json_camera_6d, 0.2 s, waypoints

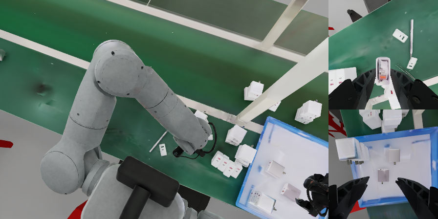R 510 300 800, -8 22 97, 57 -79 22, 70. L 101 143 914, 5 25 97, -68 -70 22, 28. Camera 1014, 0 -30 -95
{"right": {"position": [0.510, 0.300, 0.800], "rotation": [-0.821, -0.567, 0.060, 0.565, -0.795, 0.221], "gripper": 0.070}, "left": {"position": [0.101, 0.143, 0.914], "rotation": [-0.732, 0.668, -0.138, -0.680, -0.701, 0.217], "gripper": 0.028}}

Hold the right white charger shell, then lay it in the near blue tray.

{"right": {"position": [0.461, 0.278, 0.792], "rotation": [-0.773, -0.629, -0.084, 0.613, -0.774, 0.160], "gripper": 0.071}, "left": {"position": [0.089, 0.113, 0.889], "rotation": [-0.792, 0.550, -0.265, -0.608, -0.749, 0.263], "gripper": 0.000}}
